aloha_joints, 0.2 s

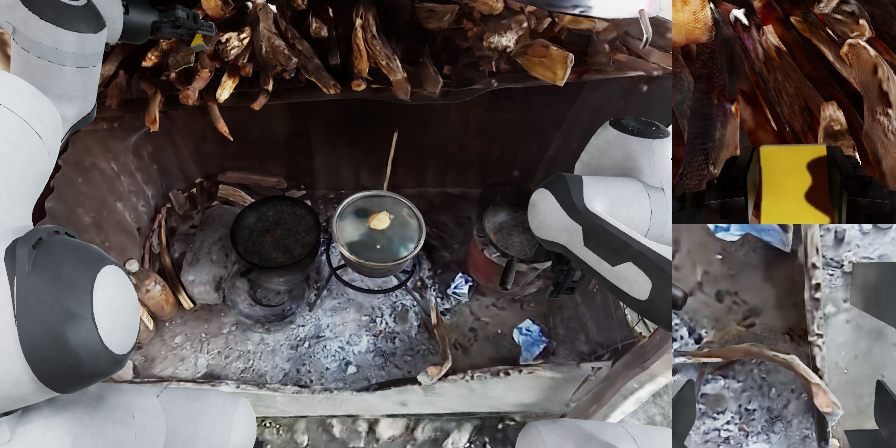R joints 0 -39 0 -153 0 112 45, 328 -306 452, -3 -1 -100, -100 -1 3, 85. L joints 2 -17 15 -112 -56 125 5, 594 361 765, 70 -55 -46, -38 -83 41, 34. Camera -123 55 1099, 64 5 -76, 8 -100 0
[0.027, -0.295, 0.267, -1.953, -0.974, 2.173, 0.082, 0.40, -0.005, -0.688, 0.008, -2.677, -0.009, 1.954, 0.781, 1.00]

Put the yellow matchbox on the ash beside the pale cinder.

[0.031, -0.299, 0.267, -1.952, -0.970, 2.163, 0.075, 0.40, -0.005, -0.688, 0.008, -2.677, -0.009, 1.954, 0.781, 1.00]
